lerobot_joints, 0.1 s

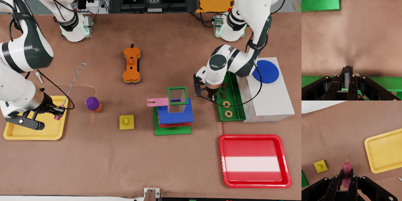R joints -15 24 33 -85 -12 106 33, 656 -384 305, 0 0 -100, -24 -97 0, 22. L joints -33 18 8 -135 15 149 49, 460 344 34, 0 18 -98, -100 -4 -1, 15. Camera 874 25 1039, -35 -3 -93, -1 100 -2
{"right_j1.pos": -15.3, "right_j2.pos": 23.6, "right_j3.pos": 32.6, "right_j4.pos": -85.3, "right_j5.pos": -11.6, "right_j6.pos": 105.8, "right_j7.pos": 33.1, "right_grip.pos": 25, "left_j1.pos": -33.4, "left_j2.pos": 18.1, "left_j3.pos": 8.0, "left_j4.pos": -134.5, "left_j5.pos": 15.0, "left_j6.pos": 148.7, "left_j7.pos": 49.0, "left_grip.pos": 18}

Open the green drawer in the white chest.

{"right_j1.pos": -15.3, "right_j2.pos": 23.6, "right_j3.pos": 32.6, "right_j4.pos": -85.3, "right_j5.pos": -11.6, "right_j6.pos": 105.8, "right_j7.pos": 33.1, "right_grip.pos": 0, "left_j1.pos": -33.3, "left_j2.pos": 18.0, "left_j3.pos": 8.0, "left_j4.pos": -134.8, "left_j5.pos": 15.0, "left_j6.pos": 148.7, "left_j7.pos": 49.3, "left_grip.pos": 6}
